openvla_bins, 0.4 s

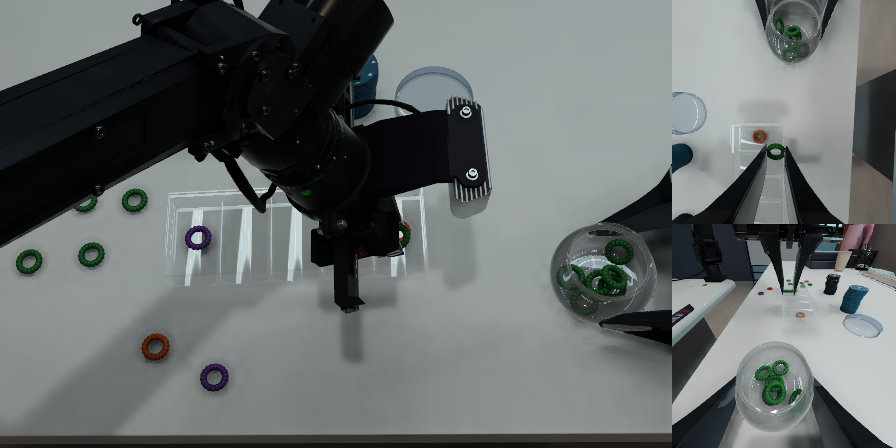R 205 37 707, -91 18 38, 1 -89 45, 74. L 39 7 688, 46 41 79, 1 89 -46, 20. Camera 685, -7 -45 -89

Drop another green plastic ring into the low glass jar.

128 128 128 128 128 128 95 171 131 119 129 163 110 0
